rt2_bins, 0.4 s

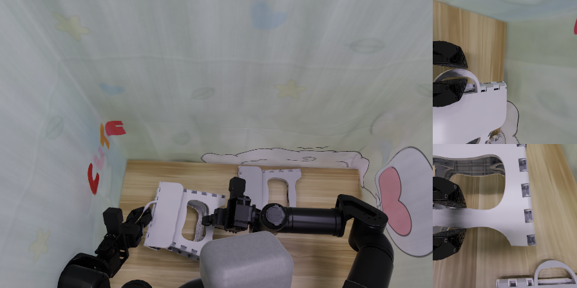R 285 81 129, 4 39 -92, -9 -91 -39, 33. L 316 313 184, 75 -18 -64, -10 -98 17, 15. Camera 65 39 1276, 43 3 -90, 5 -100 -1

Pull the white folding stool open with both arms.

0 166 126 135 160 125 154 255 144 114 157 127 127 154 255
